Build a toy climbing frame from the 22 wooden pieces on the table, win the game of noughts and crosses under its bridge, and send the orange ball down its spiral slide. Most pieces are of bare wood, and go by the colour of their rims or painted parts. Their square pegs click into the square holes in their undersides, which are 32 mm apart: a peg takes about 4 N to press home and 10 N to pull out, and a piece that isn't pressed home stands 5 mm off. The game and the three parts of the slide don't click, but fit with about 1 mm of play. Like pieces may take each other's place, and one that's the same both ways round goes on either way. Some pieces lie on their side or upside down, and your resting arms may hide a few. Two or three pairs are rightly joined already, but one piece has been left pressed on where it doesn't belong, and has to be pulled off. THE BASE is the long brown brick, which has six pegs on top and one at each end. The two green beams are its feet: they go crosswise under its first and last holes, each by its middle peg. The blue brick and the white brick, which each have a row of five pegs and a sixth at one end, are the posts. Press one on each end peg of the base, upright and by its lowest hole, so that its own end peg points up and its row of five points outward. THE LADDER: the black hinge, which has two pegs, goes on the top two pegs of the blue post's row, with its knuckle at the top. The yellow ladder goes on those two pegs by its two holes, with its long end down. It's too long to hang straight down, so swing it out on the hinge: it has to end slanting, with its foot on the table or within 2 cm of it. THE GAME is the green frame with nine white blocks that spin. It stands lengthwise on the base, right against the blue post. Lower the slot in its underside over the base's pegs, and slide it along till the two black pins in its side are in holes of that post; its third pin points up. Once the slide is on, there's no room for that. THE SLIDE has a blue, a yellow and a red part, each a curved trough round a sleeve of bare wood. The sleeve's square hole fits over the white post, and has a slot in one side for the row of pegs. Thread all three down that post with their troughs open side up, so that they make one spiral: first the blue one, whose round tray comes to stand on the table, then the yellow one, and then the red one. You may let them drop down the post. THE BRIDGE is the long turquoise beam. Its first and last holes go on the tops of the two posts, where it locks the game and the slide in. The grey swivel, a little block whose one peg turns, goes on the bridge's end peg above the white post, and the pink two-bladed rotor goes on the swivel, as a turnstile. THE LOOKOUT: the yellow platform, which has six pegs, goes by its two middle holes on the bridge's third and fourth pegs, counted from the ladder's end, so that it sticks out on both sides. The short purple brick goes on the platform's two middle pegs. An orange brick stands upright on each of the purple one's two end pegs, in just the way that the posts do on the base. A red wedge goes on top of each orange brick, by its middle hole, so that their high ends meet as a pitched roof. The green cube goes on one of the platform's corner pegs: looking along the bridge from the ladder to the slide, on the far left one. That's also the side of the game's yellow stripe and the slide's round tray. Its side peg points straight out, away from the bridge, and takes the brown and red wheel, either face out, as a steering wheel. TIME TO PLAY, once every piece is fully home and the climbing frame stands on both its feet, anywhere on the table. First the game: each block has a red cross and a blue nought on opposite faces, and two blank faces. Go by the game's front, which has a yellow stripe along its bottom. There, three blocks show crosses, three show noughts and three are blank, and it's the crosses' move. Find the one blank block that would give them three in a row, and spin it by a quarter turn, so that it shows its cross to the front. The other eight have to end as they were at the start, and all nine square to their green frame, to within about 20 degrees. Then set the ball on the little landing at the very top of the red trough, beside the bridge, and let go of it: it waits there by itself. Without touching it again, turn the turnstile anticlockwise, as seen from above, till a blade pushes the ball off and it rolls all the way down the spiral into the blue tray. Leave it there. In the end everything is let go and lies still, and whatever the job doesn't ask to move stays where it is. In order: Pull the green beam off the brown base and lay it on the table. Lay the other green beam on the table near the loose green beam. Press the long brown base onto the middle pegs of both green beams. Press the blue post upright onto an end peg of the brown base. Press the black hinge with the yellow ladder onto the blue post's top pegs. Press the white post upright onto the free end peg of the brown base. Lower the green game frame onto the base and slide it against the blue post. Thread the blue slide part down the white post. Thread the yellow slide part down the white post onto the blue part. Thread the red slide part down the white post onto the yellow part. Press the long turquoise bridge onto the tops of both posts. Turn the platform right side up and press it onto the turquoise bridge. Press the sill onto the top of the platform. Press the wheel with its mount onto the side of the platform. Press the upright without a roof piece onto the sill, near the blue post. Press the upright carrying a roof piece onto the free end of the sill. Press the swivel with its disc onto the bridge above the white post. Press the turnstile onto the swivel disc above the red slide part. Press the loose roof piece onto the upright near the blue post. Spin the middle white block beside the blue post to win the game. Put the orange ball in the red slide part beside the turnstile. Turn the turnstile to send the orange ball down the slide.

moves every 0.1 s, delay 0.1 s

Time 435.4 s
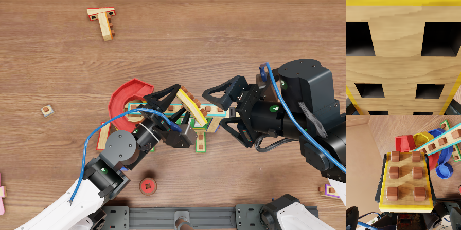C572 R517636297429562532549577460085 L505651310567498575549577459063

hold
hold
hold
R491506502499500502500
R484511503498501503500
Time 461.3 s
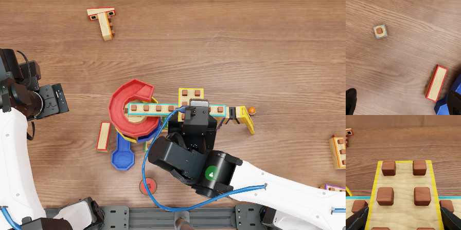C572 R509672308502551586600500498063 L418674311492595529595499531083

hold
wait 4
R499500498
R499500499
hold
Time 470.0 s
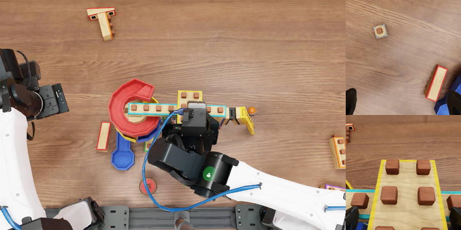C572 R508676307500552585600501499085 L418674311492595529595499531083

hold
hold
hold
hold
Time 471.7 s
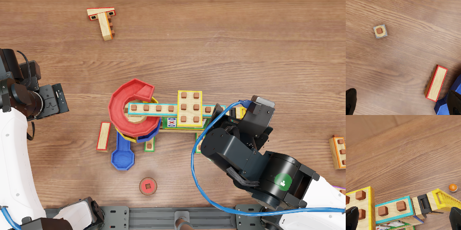C572 R535661304506559581594524476085 L418674311492595529595499531083

R532521511493511499500
R531520509494510499500
R532520507494510499500
R533521505493511499500
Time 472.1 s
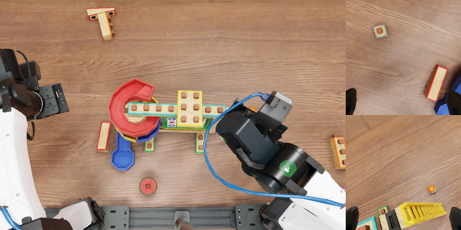C572 R548666308520562576588522459085 L418674311492595529595499531083

R532520504493511499500
R532521501493511500500
R534521499493512500500
R532520498493511501500
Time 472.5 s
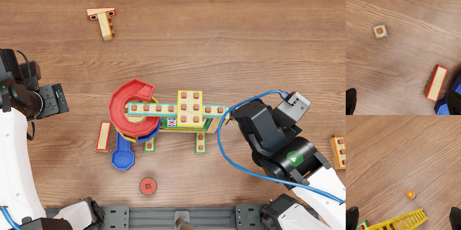C572 R561671308533566568580519443085 L418674311492595529595499531083

R532520496493511501500
R532521493493511502500
R529520493494510502500
R529520490494511502471
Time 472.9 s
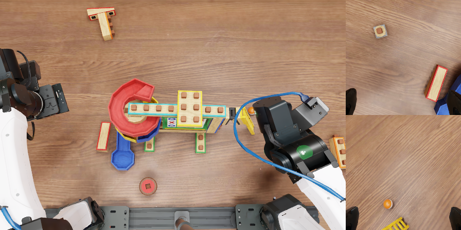C572 R574676306544569557568516429085 L418674311492595529595499531083

R530521488494512502471
R528520488494511503486
R527520486494511504500
R527520483494512504500
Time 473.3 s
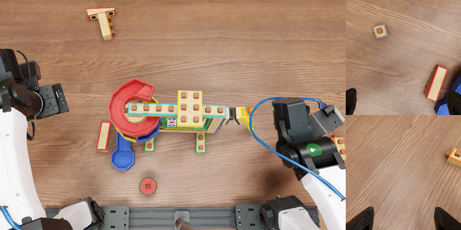C572 R585681302552572546554513417056 L418674311492595529595499531083

R523519484494510504500
R522520482495511504500
R523521479495512505500
R520519481495510505500
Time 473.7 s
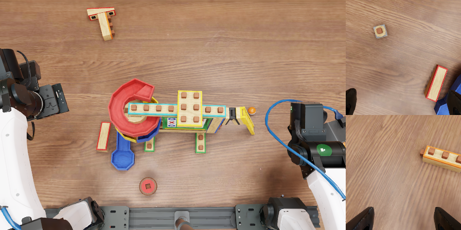C572 R595686295557575533539511408056 L418674311492595529595499531083

R519519479496511505500
R519521476496512506500
R515519478496510505500
R513519477496511506500
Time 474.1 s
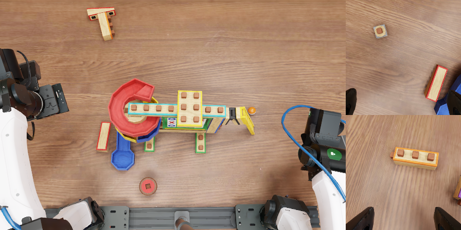C572 R603691286559578519521508403056 L418674311492595529595499531083

R513521474496512507500
R511519477497510506500
R509519476498511507500
R508520473498512507500
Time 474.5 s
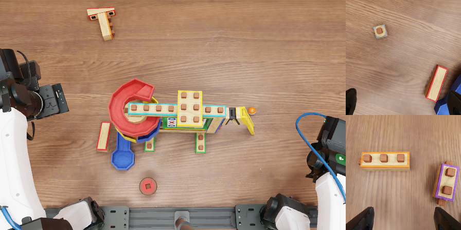C572 R609696277558581507504506400056 L418674311492595529595499531083

R505519477498510507500
R502518479498509507500
R501516482498508507500
R500516482498507507500
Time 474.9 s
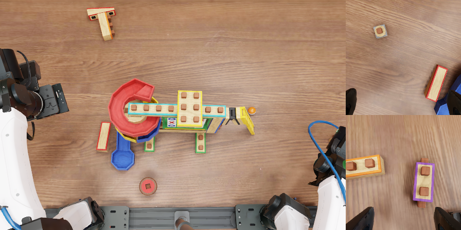C572 R612701268554584496487504401056 L418674311492595529595499531083

R499515485498506506500
R498512491499503505500
R499513496499500505500
R501513499500498504500
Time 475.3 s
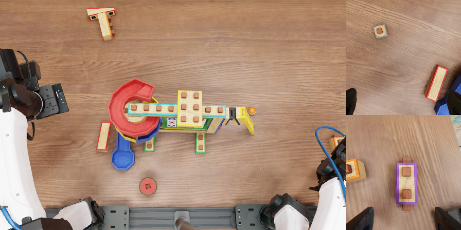C572 R612703263551585490479502402056 L418674311492595529595499531083

R501515500499497504500
R500515500498497505500
R500514500498497505500
R500515499498497505500
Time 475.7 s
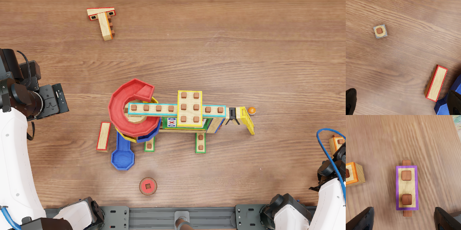C572 R614706262551585491478503403056 L418674311492595529595499531083

R499513500499497504500
R498511500499497504500
R497508501499497504500
R497507501499498504500
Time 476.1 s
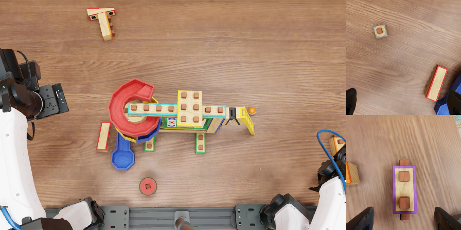C572 R614708262550586489478501402056 L418674311492595529595499531083

R498506501499498503500
R498506502500498503500
R498505502500498502500
R498504501
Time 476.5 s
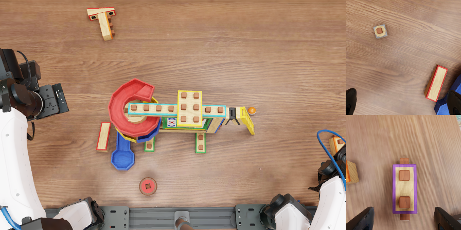C572 R614709262549587490479500402056 L418674311492595529595499531083

hold
hold
hold
hold
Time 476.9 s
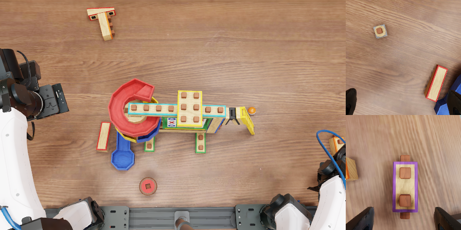C572 R614710262548587490480500402056 L418674311492595529595499531083

R505509498
R510517498
R507516496
R504516495498498503500
R505513497
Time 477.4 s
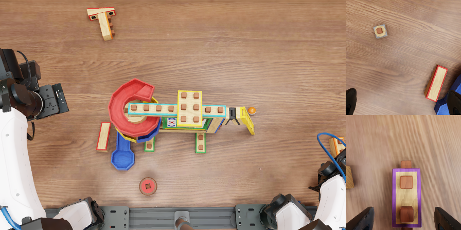C572 R617714262549587490479501402056 L418674311492595529595499531083

R505512498
R502509498
R502507498
R503507499
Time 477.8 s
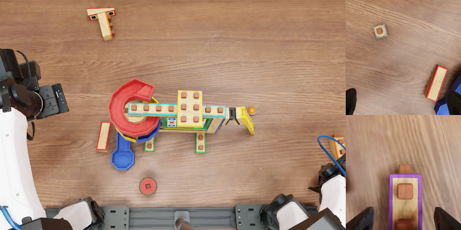C572 R618718261548587490480500402056 L418674311492595529595499531083

R503508499
R503508498
R503507498
R502506499
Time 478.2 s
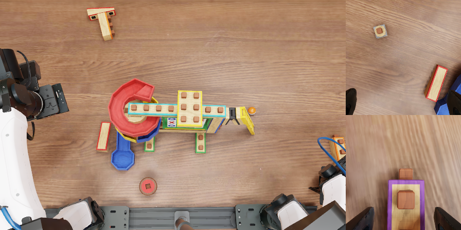C572 R620720261548587491480500402056 L418674311492595529595499531083

R500504499
hold
hold
hold
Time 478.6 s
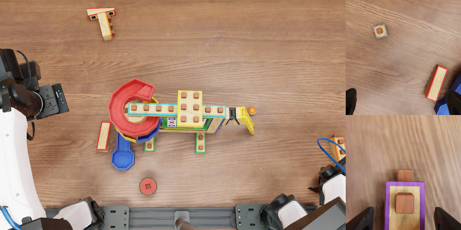C572 R620722261548587490481500402056 L418674311492595529595499531083

hold
R501500500500501500460
R501499500500500500460
R501499500500500499466
R501499501500500499470
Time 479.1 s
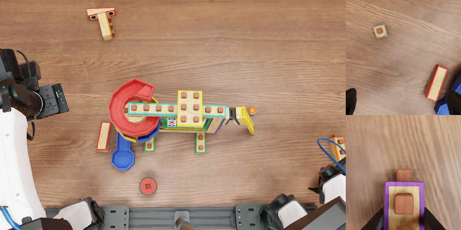C572 R620722261547588490481500402031 L418674311492595529595499531083

R501499500500500499470
R501499500500500499470
hold
hold
hold
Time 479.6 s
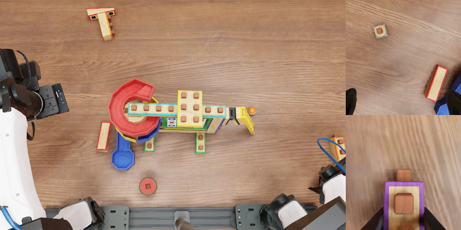C572 R620722261548587491481500402031 L418674311492595529595499531083

hold
R504480503501500498490
R508461507503500496490
R512449523504492494490
R515446539504483493490
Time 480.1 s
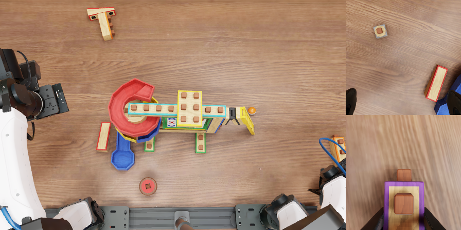C572 R619717260547588490481499402031 L418674311492595529595499531083

R507454542501477496490
R502459542500475498490
R498459541501474498490
R495459541501473498490
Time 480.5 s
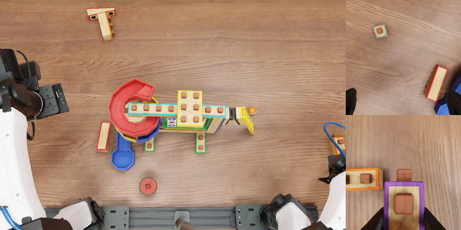C572 R620704271550586500502499400031 L418674311492595529595499531083

R491458540501473498490
R489458539500472498490
R486457537501472498490
R483457535501472497490
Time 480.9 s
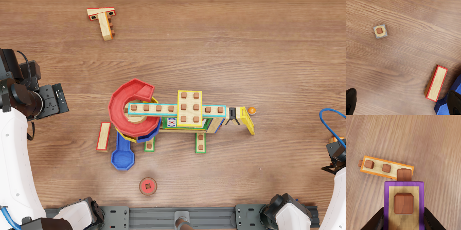C572 R617694281549586512529497404031 L418674311492595529595499531083

R480457533501472497490
R478457531501473497490
R476457529502473497490
R475457527502473497490
